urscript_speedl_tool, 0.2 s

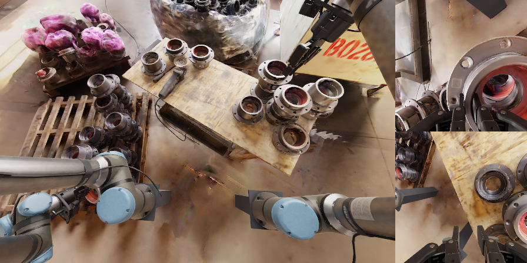R 310 380 380, -33 92 -21, 78 39 49, 30. L -598 819 25, 30 83 47, -45 56 -70, 14. Camera 762, -3 92 38, 100 3 0

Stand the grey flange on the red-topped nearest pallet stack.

speedl(in_tool([0.000, 0.000, 0.000, 0.00, 0.00, 0.00]), a=5) # right
rq_move(167) # right
speedl(in_tool([-0.001, -0.032, 0.043, -0.35, 0.03, -0.01]), a=5) # left
rq_move(255) # left
